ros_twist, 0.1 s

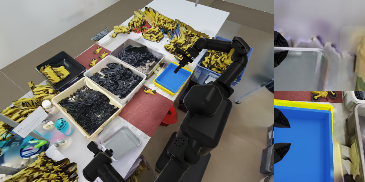R 336 -423 166, 28 22 -94, -2 -97 -23, 31. L 398 447 43, 19 -27 -95, -16 -96 24, 5. Camera 116 506 1132, 33 -46 -82, -82 -58 0

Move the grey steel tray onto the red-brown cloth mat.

right_twist: {linear: {x: 0.000, y: 0.000, z: 0.000}, angular: {x: 0.00, y: 0.00, z: 0.00}}
right_gripper: {position: 0.031}
left_twist: {linear: {x: -0.024, y: -0.225, z: 0.021}, angular: {x: 0.04, y: -0.01, z: 0.18}}
left_gripper: {position: 0.000}
